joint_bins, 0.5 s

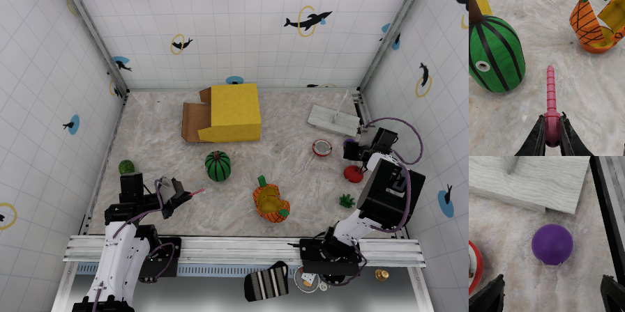R joints -26 93 46 -1 -15 -17, 377 -450 73, 69 -6 -72, -8 -100 0, 74. L joints 3 30 20 -46 55 49, 147 175 138, 38 -80 -47, -90 -43 1, 12. Camera -165 -14 946, 50 4 -87, 2 -100 -3

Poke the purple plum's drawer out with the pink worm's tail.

134 157 139 150 136 140 209 128 128 128 128 128 128 0
